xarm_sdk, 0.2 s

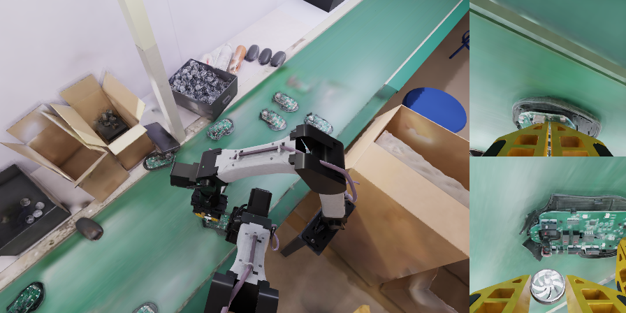R 276 28 62, -11 28 -96, -88 -47 -4, 24. L 212 -7 22, 43 5 -90, -41 90 -15, 0. Camera 80 115 811, 33 -34 -88, -72 -70 0
right.set_servo_cartesian([276.2, 27.6, 62.0, -177.8, 17.1, -61.1])
right.set_gripper_position(213)
left.set_servo_cartesian([211.7, -7.1, 22.1, -170.9, 23.9, -151.7])
left.set_gripper_position(0)

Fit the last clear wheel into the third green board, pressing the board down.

right.set_servo_cartesian([278.1, 27.8, 60.7, -177.5, 17.1, -61.0])
right.set_gripper_position(168)
left.set_servo_cartesian([209.7, -6.2, 14.2, -171.9, 22.7, -152.2])
